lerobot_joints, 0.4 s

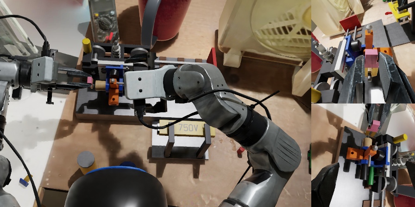R joints -85 -60 41 -15 34 41 55, 323 -15 179, 36 68 -64, 84 7 54, 81. L joints -69 51 -34 41 -44 -12 -87, 352 79 143, 5 -97 -24, -93 4 -37, 13. Camera -3 -2 716, 46 -10 -88, -5 -99 9
{"right_j1.pos": -84.6, "right_j2.pos": -60.5, "right_j3.pos": 41.3, "right_j4.pos": -14.9, "right_j5.pos": 33.7, "right_j6.pos": 40.8, "right_j7.pos": 54.5, "right_grip.pos": 99, "left_j1.pos": -68.6, "left_j2.pos": 50.5, "left_j3.pos": -33.5, "left_j4.pos": 40.5, "left_j5.pos": -44.4, "left_j6.pos": -12.2, "left_j7.pos": -86.5, "left_grip.pos": 16}

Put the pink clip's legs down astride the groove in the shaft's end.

{"right_j1.pos": -84.6, "right_j2.pos": -60.5, "right_j3.pos": 41.3, "right_j4.pos": -14.9, "right_j5.pos": 33.7, "right_j6.pos": 40.8, "right_j7.pos": 54.5, "right_grip.pos": 100, "left_j1.pos": -68.6, "left_j2.pos": 50.2, "left_j3.pos": -34.0, "left_j4.pos": 39.8, "left_j5.pos": -44.3, "left_j6.pos": -12.2, "left_j7.pos": -85.7, "left_grip.pos": 0}
